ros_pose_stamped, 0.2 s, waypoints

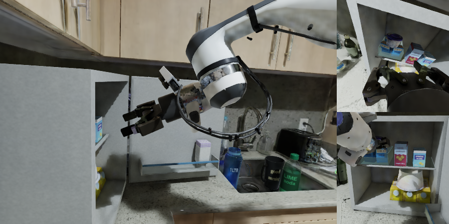R 570 200 362, 63 67 -39, 77 -61 20, 87. Camera 164 495 489, 63 -76 -17, -76 -65 6
pose: {position: {x: 0.5702, y: 0.2000, z: 0.3625}, orientation: {x: -0.724, y: -0.413, z: -0.529, w: 0.162}}
gripper: {position: 0.0869}

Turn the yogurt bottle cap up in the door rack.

pose: {position: {x: 0.5708, y: 0.1585, z: 0.3534}, orientation: {x: -0.743, y: -0.451, z: -0.482, w: 0.109}}
gripper: {position: 0.0874}
